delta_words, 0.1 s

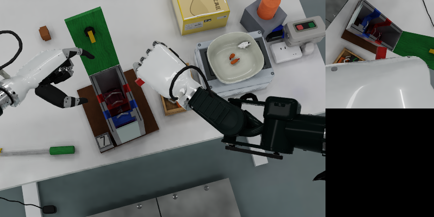R -29 842 336, -42 89 17, -72 -44 54, 13, tips -26 127 158, -33 166 176, -33 125 126, -53 131 115, -72 137 105. L -156 788 302, 86 50 -10, 15 -7 99, 83, tips 27 98 193, 26 210 197, 39 130 153, 60 135 147, 81 139 140. Camera 1118, 0 96 29, 100 0 0

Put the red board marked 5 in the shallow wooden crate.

R right 12 down 31 away 16 tipnear 2 cw 4 tipright 3 close 13 L left 6 down 5 away 8 tipnear 3 ccw 4 tipright 4 close 1t500500500i500500500
